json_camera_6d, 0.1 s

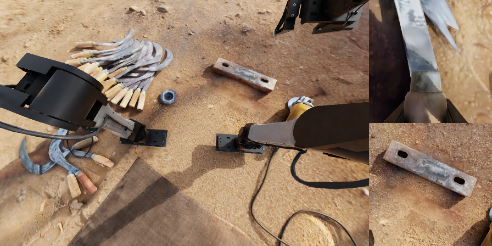R 308 -256 322, 7 -18 98, 100 5 -7, 98. L -450 0 614, -50 14 86, 20 -94 27, 31. Camera 601, -4 -29 -96
{"right": {"position": [0.308, -0.256, 0.322], "rotation": [0.035, -0.982, -0.185, 0.997, 0.048, -0.065], "gripper": 0.098}, "left": {"position": [-0.450, 0.000, 0.614], "rotation": [-0.844, -0.311, -0.437, 0.205, -0.940, 0.273], "gripper": 0.031}}

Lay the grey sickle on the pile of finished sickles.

{"right": {"position": [0.308, -0.256, 0.321], "rotation": [0.035, -0.982, -0.185, 0.997, 0.048, -0.065], "gripper": 0.098}, "left": {"position": [-0.454, 0.003, 0.609], "rotation": [-0.835, -0.299, -0.462, 0.181, -0.942, 0.281], "gripper": 0.000}}
